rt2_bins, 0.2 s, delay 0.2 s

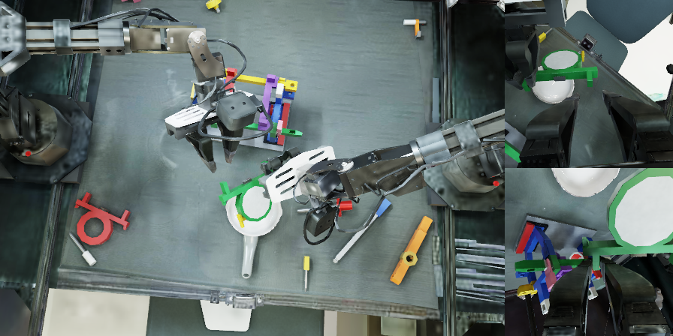R -64 -28 170, 23 55 -80, -54 76 37, 8. L -78 58 233, -73 -19 -65, -53 76 38, 26. Camera -272 -11 1031, 23 1 -97, 7 -100 0

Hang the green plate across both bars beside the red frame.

0 128 128 128 128 128 128 255 125 127 125 128 128 128 146
